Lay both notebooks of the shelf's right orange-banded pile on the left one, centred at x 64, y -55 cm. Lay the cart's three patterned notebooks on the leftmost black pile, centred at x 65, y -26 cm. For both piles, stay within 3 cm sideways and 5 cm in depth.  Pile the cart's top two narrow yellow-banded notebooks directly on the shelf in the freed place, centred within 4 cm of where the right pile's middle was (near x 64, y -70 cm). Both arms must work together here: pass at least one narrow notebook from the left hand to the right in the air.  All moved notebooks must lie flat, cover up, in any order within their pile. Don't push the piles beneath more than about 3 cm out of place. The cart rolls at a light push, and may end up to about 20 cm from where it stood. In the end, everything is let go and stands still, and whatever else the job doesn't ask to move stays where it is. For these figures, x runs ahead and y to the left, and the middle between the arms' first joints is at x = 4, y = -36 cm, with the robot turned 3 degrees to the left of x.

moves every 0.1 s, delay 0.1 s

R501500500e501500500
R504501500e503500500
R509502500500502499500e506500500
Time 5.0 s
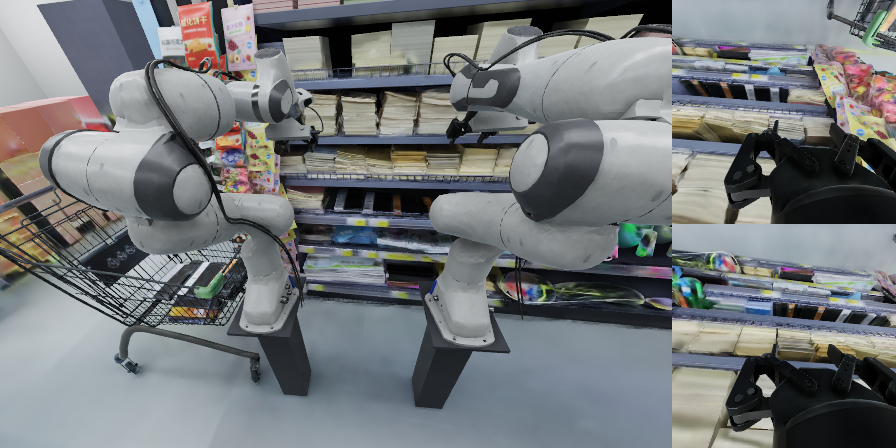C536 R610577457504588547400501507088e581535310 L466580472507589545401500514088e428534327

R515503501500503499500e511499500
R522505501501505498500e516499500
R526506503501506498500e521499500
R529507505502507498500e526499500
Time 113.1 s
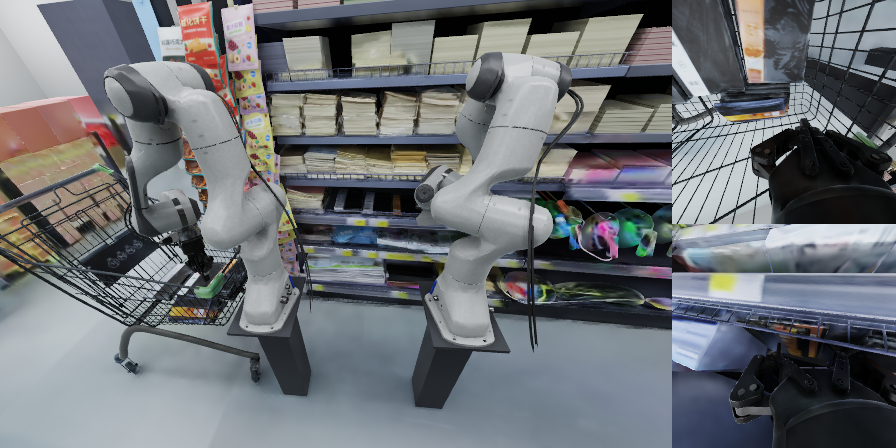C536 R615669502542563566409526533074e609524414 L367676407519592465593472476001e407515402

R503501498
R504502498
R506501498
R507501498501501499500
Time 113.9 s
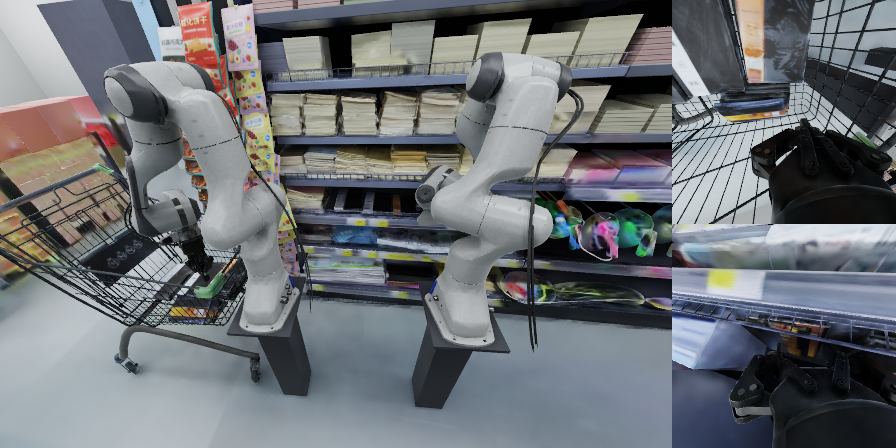C536 R615669503541562567409526531074e609524414 L367676407519592465593472476001e407515402

R511500499500500497495
R510500499500500496495
R510500499500500495494
R512501499499500495500
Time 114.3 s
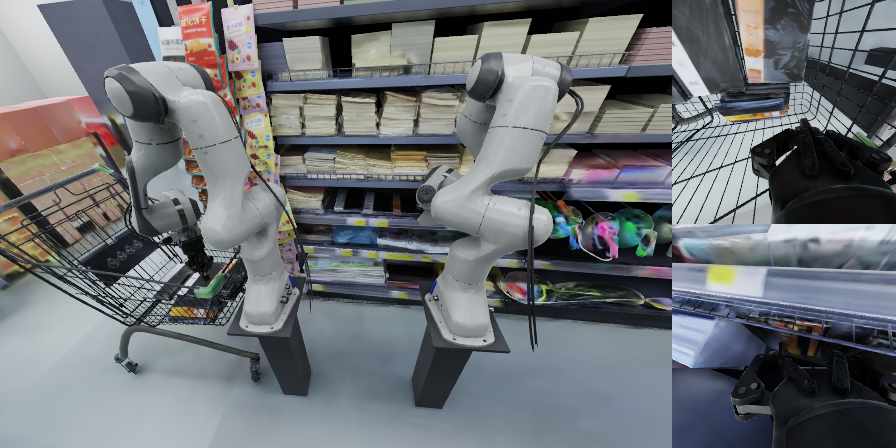C536 R615669503541561568409527530070e609524414 L367676407519592465593472476001e407515402

R512500499499500495500
R513500499499500494500
R514501498499500494500
R514501498500500494500
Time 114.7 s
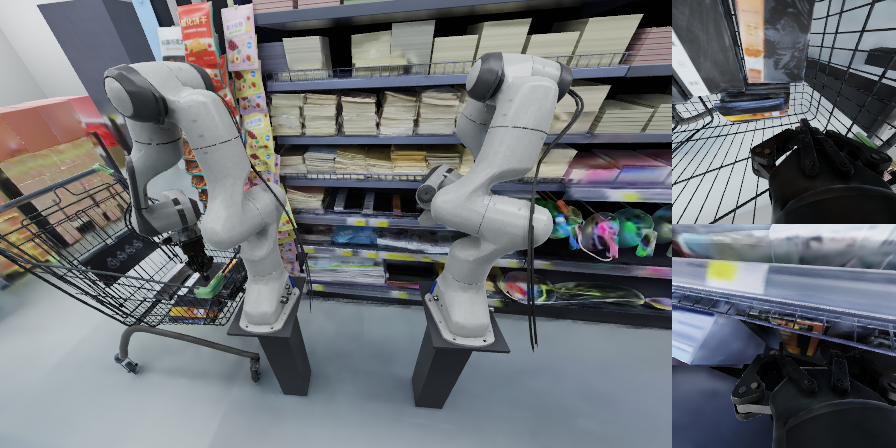C536 R616668504541561568409530528068e609524414 L367676407519592465593472476001e407515402

R514501498500500495494
R512501498500501496494
R512501497500502496495
R512501497500502496500
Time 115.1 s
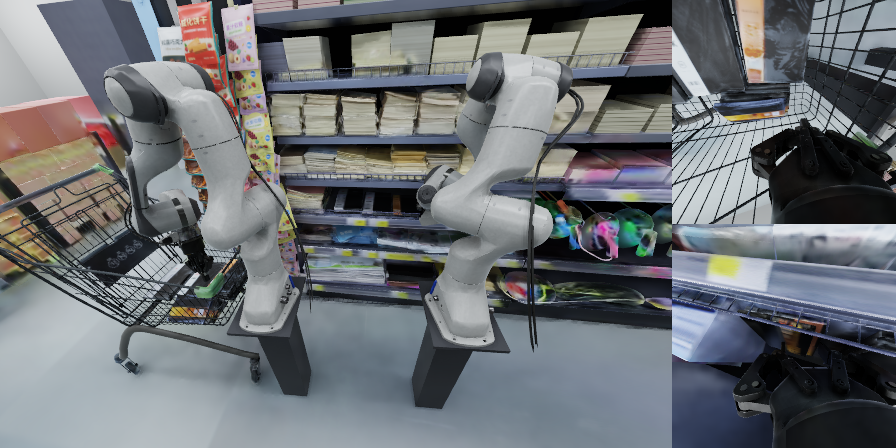C536 R616668504541561568409531526062e610524414 L367676407519592465593472476001e407515402

R512502497500502497500
R511502497500502497500
R508502496
R506502496
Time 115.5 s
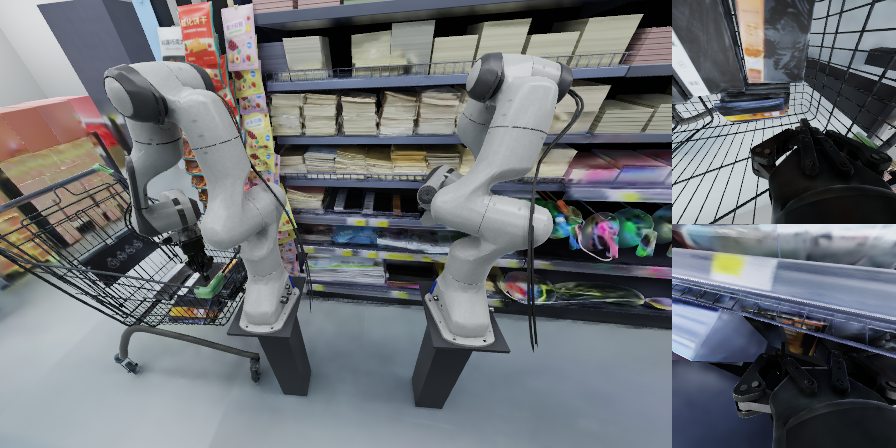C536 R617668504542560568409533527062e610524414 L367676407519592465593472476001e407515402

R506502496
R505502496
R504502496
R503502496
